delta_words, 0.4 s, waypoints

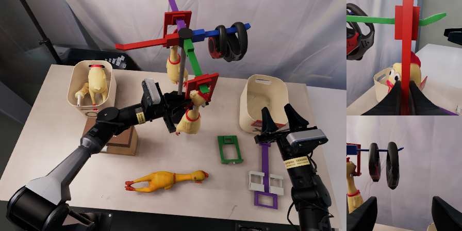R 296 490 259, -16 -6 99, 99 -1 16, 59. L 49 523 309, 94 3 33, 33 -3 -94, 8. Camera 902, 2 90 44, 100 -2 0

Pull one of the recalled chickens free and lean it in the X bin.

R close 1 L right 7 up 12 near 35 tipnear 5 tipright 2 close 8
